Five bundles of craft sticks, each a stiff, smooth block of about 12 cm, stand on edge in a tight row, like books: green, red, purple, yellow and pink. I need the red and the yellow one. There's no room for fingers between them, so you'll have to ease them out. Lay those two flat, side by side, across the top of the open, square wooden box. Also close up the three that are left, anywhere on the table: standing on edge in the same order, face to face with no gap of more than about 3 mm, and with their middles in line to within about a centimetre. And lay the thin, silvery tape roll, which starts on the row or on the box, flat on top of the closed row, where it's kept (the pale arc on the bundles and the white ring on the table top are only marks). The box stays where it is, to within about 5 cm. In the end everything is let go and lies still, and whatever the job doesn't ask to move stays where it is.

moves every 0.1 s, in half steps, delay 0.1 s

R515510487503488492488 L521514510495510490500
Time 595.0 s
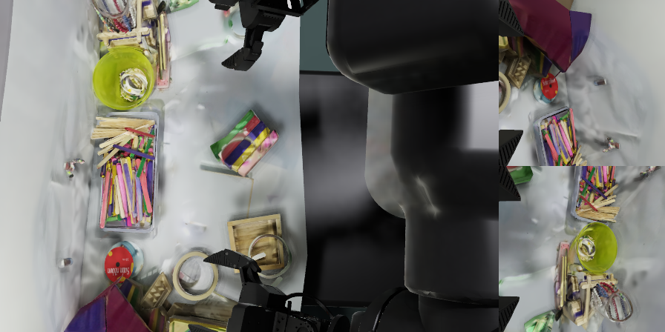C581 R487740349448585492489503599108e598654360 L476741233421559516522503598108e594652209

R530520471507476483488 L542528520490522481500
R531520463506470481478 L551532528488528477500e489480441
R529520463506470479483e453514560 L553532527488528475500e483484441
R529520465508470479478e447518557 L553532531488528475500
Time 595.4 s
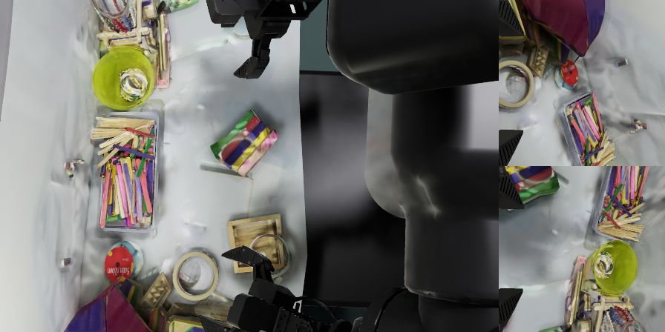C581 R494744344460591488474501596091e594656366 L484747236433571522536506593108e593650202

R527520467508468481485 L553532531488528477500
R531524463506470481478 L551532530488528477500
R531524465508470479484 L551532530488528475500
R531524465508470479478 L549530532490528477500
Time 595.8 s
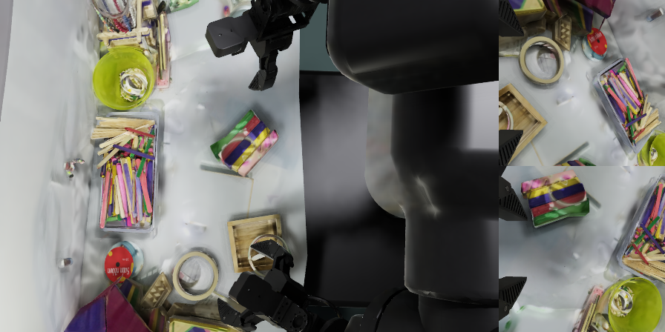C581 R501749337478596486454502589067e583659375 L496754241452584526555506583108e588649195

R527522467506470481484 L545528530490528479500
R516514480505480490490 L528518520493518487500
R513512483505484491484 L522512518495514488500
R518514482505484488487 L528518516495516486500
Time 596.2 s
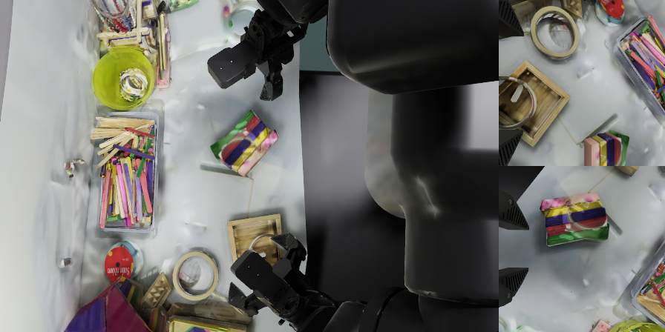C581 R507753331491599487440505580047e572663377 L504760245468591526568503573108e582651191

R516514482505484488491 L524516516495516488500
R509508489503488492500 L517512511495510492500
R511508489501488494487 L509506507498504496500
R511508493503490494488 L502502502
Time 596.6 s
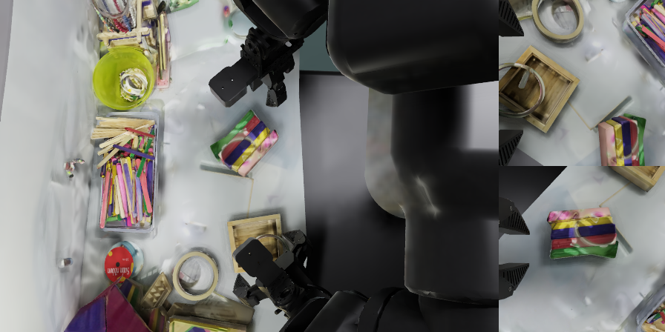C581 R510755327499599489433508574035e564665377 L508762248477594525574500567108e578653190

R509508493503490494491
R504506500506492495500e446496521
R500506502506494495500
R500506500504494496500
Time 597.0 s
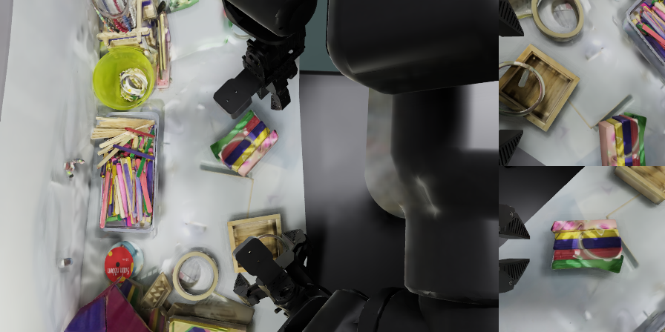C581 R513756325505599491429510570025e556664380 L508762248477594525574500567108e578653190

R500504498502494498500
R504506500502494496500
R504504500
hold
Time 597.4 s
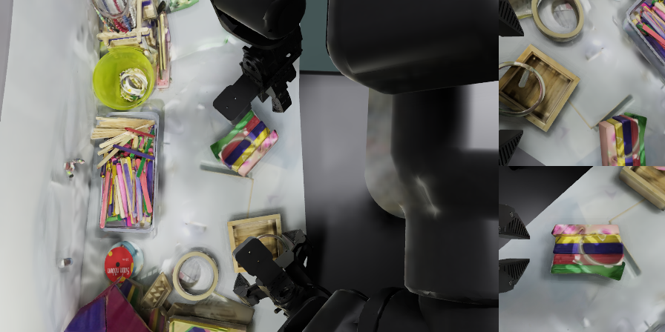C581 R513757324507599492427511567025e552664381 L508762248477594525574500567108e578653190

R500500504
R500502504
R500502504
hold
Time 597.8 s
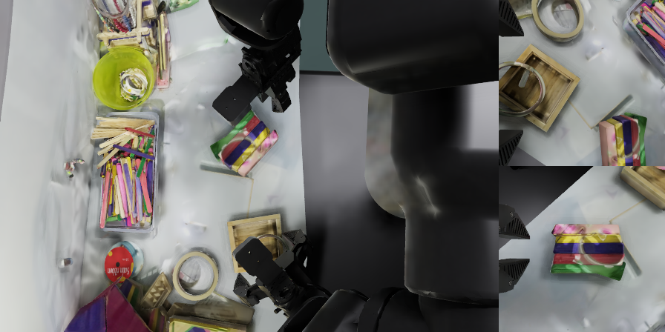C581 R513758324508599492426511567025e551664381 L508762248477594525574500567108e578653190

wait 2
L508516499
L516534499
L522544498
L520542498
